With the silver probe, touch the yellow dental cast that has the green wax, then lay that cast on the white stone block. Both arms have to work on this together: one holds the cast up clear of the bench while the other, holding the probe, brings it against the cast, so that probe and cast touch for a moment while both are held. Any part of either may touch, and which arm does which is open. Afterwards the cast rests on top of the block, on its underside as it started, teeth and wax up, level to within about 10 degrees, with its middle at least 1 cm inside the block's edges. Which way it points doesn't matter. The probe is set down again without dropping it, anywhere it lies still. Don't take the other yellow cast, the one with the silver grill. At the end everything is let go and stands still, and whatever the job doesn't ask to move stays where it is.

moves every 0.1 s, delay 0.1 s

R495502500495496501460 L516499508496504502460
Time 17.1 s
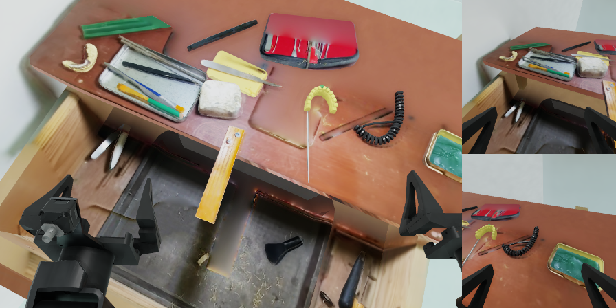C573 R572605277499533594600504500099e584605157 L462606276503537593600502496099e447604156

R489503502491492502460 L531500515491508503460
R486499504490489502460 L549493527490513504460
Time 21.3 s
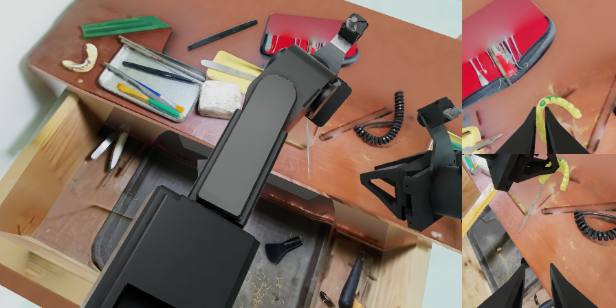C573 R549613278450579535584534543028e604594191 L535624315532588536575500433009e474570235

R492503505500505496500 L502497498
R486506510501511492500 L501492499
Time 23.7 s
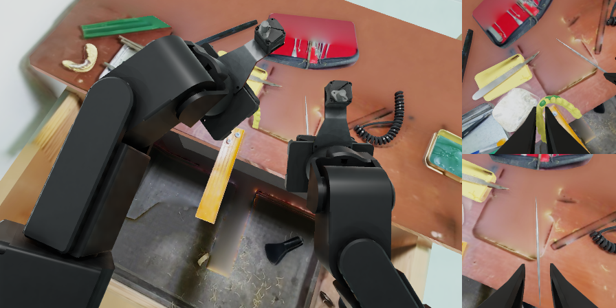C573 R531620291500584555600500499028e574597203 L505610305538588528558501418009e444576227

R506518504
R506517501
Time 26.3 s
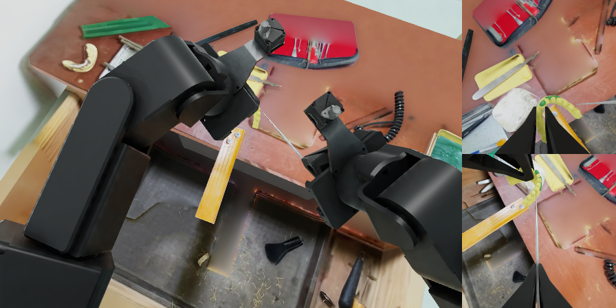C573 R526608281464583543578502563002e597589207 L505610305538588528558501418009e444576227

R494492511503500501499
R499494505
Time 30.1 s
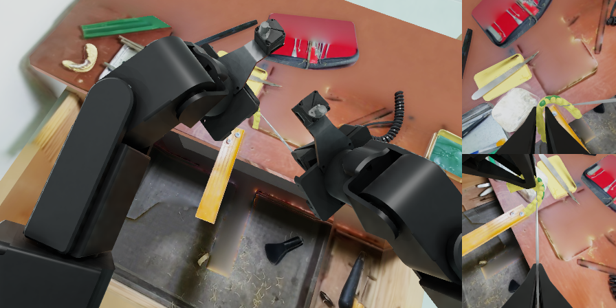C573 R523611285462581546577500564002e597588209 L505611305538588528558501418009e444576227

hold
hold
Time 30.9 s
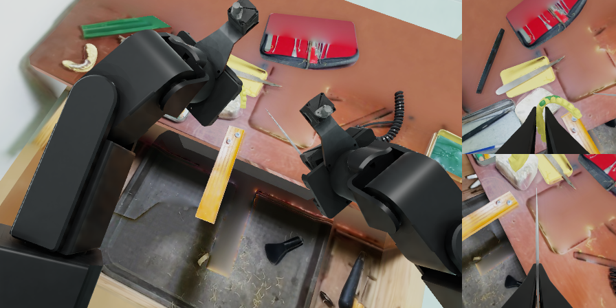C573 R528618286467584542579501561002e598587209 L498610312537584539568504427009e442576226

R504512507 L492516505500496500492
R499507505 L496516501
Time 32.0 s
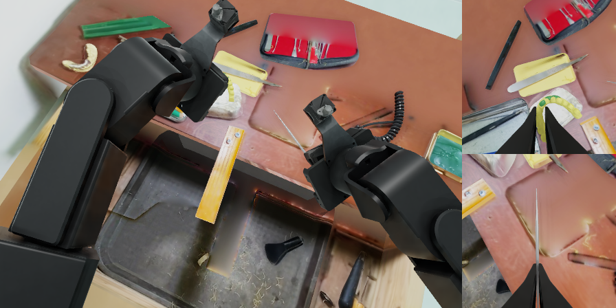C573 R531624288469585543582500558002e598588209 L495615316535583543573505431009e441576226

R499498501 L500506497
R499499501 L501503498
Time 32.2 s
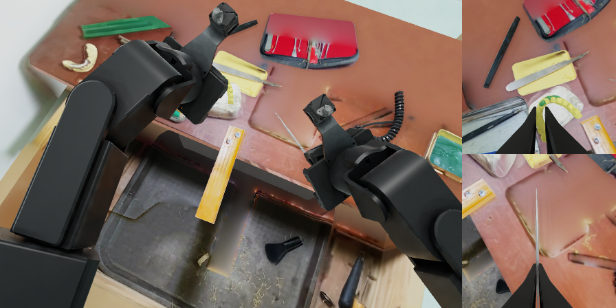C573 R531624288469585543582500558002e598588209 L494616315535584542573504431009e441576226

R499498501
hold
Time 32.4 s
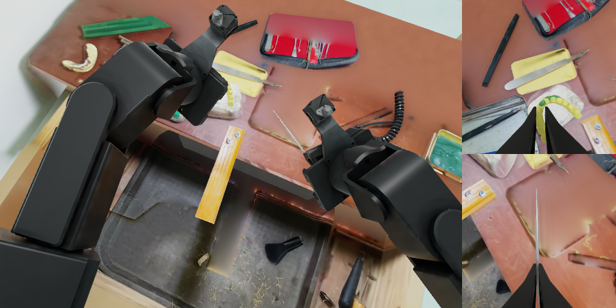C573 R531624288469585543582500558002e597588209 L494617315535584542573504431009e441576226

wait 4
R500499501501500500516 L501500500500500500514
R500499501501500500516 L501500500500500500512
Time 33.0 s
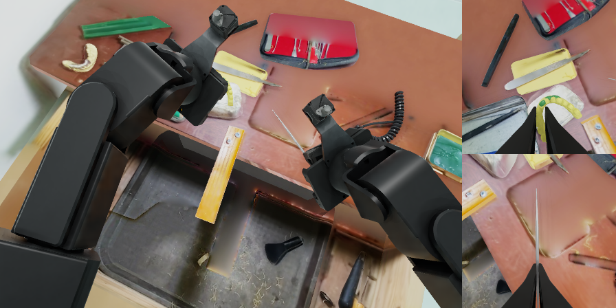C573 R531624289469585543582500558004e597588209 L494617315535584542573504431009e442576226

R500499500500499501513 L501500500500500500510
hold
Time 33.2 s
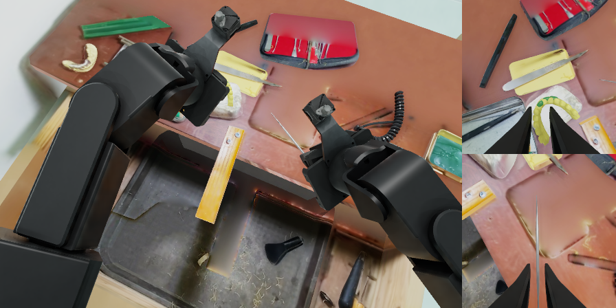C573 R530624289469585544581500558016e597588209 L495617315535584542572504431019e442576226

L498499501
L498499501
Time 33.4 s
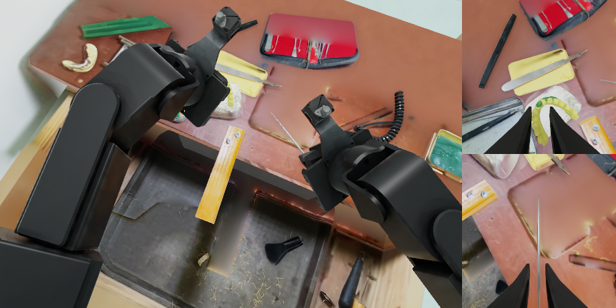C573 R530624288469585543581500559017e597588209 L495617315535584542572504431020e442576226

L498499501
R501496500 L498496500
R500492500 L497493500
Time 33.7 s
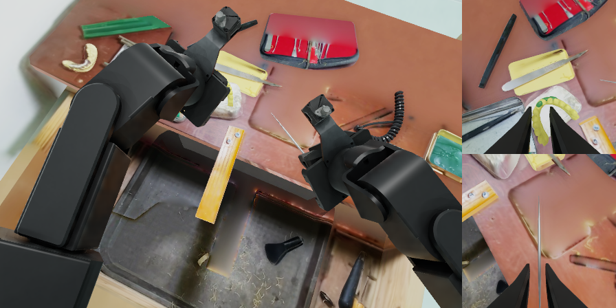C573 R530624288469585543581500559017e597588209 L495617315535584542572504431020e442576226

R502483498 L499483500
R503475496 L499475500
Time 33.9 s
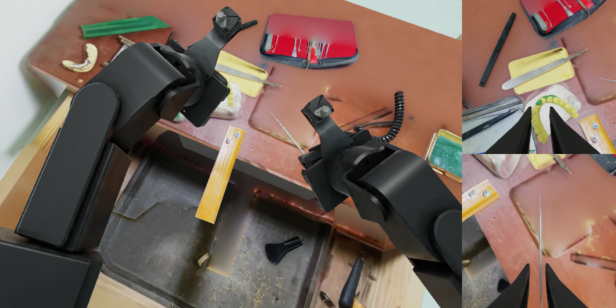C573 R530623287469585542581501559017e598588209 L495616314534585541572505431020e442576226

R510463492 L499459503
R515456488 L498447506
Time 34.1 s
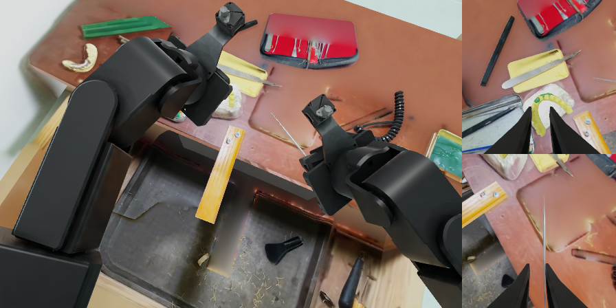C573 R530619286469586541581501559017e599587209 L496613313534586539572504430020e442576226

R511468493503501501500 L498458509504499499500
R503486498503500501500 L499471511505500498500
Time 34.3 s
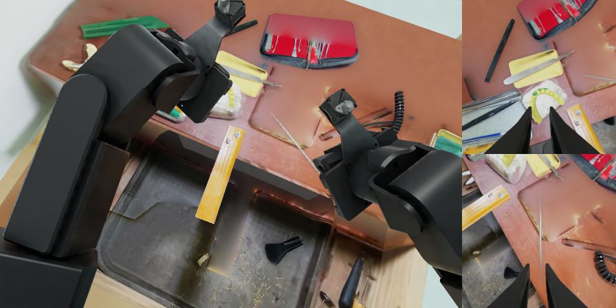C573 R533611284469585542581500559017e601587208 L496607312533586538572503431020e441576226

L497483508503500499500
L496488507
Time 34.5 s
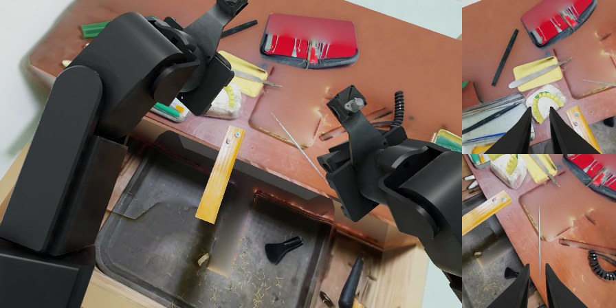C573 R533609284469584543581500559017e602586208 L496604313534585540572504430020e441576226

L496488507
R502501499 L496488507
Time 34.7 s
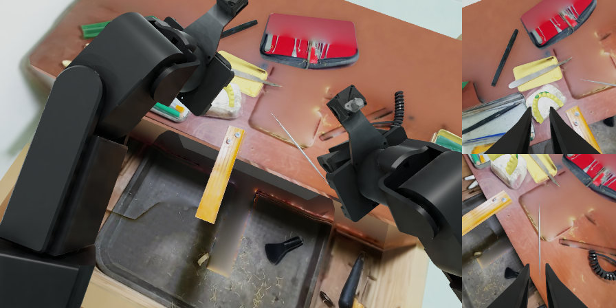C573 R533609284469584543581500559017e602586208 L496604313534585540572504430020e441576226

L496489506
L497493504
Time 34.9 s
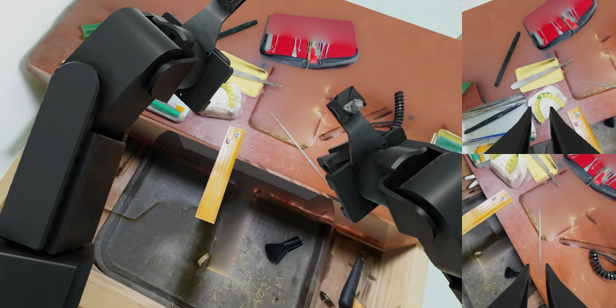C573 R533609283469585543581500559017e602586208 L495603314534585541572504431020e441575227

L499497501
hold
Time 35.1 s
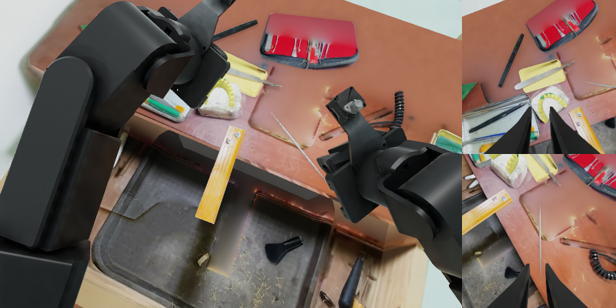C573 R533609283468585543581500559017e602586207 L495602315534584541572505431020e441575227

hold
hold
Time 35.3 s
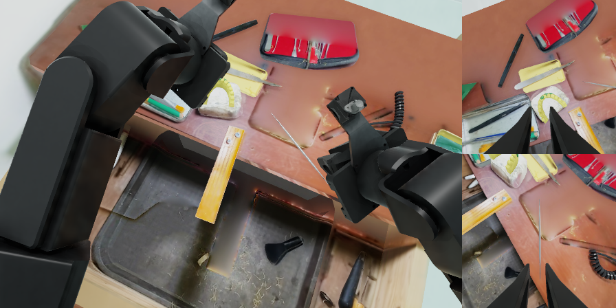C573 R533609283469584543581500559017e602586207 L495602314534584541572505431020e441575227

hold
hold
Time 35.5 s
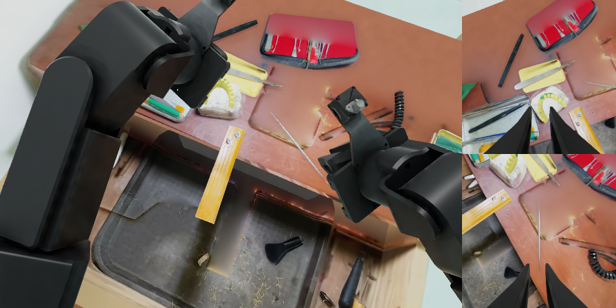C573 R534609283469584543581500559017e602586207 L495602314534584541572505431020e441575227

hold
hold
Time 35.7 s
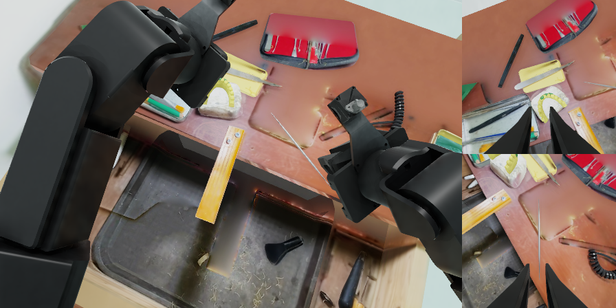C573 R534609283469584543581500559017e602586207 L495601314534584541572505431020e441575227

hold
hold
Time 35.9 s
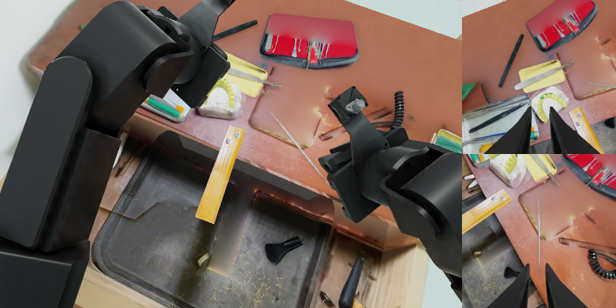C573 R534609283469584543581500559017e602586207 L495601314534584541572505431020e441575227

hold
hold
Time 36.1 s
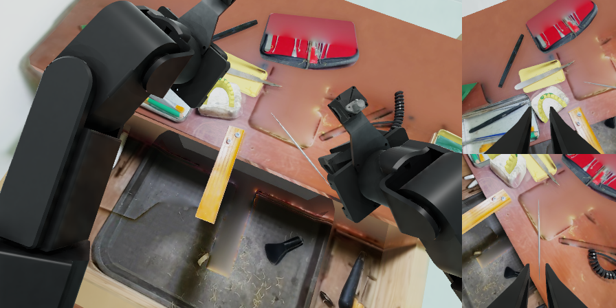C573 R534609283469584543581500559017e602586207 L495601314534584541572505431020e441575227

hold
hold
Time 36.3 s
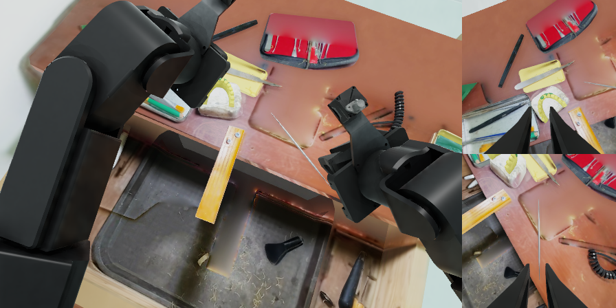C573 R534609283469584543581500559017e602586207 L495601314534584541572505431020e441575227

hold
hold
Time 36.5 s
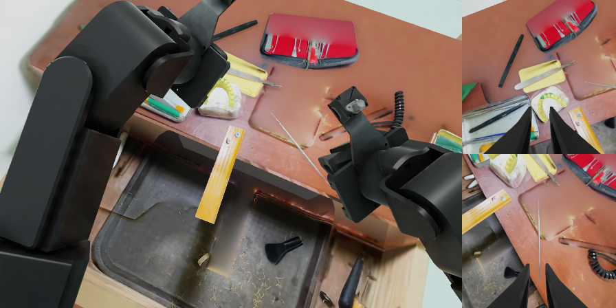C573 R534609283469584543581500559017e602586207 L495601314534584541572505431020e441575227

done
